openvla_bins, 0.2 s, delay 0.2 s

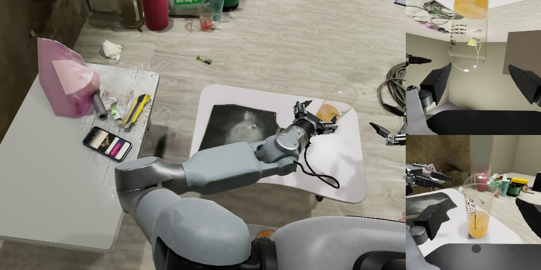R 543 -67 909, -74 -59 33, 68 -64 37, 92. L 382 -85 925, 65 -47 60, -74 -58 34, 83. Camera 923, 5 -46 -88

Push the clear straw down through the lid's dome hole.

128 128 128 128 128 128 255 118 132 133 105 110 129 202
